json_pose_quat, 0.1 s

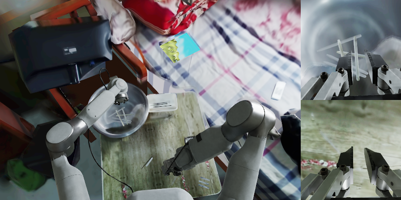R 258 -113 80, 3 9 -100, 97 25 5, 19. L 654 155 128, 16 5 -99, 27 -96 0, 18. Camera 75 16 1336, 44 -3 -90, -6 -100 0
{"right": {"position": [0.258, -0.113, 0.080], "rotation": [0.019, -0.612, -0.789, -0.045], "gripper": 0.019}, "left": {"position": [0.654, 0.155, 0.128], "rotation": [0.013, -0.987, -0.133, -0.085], "gripper": 0.018}}

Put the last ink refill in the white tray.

{"right": {"position": [0.273, -0.076, 0.078], "rotation": [0.020, -0.557, -0.830, -0.040], "gripper": 0.020}, "left": {"gripper": 0.019}}
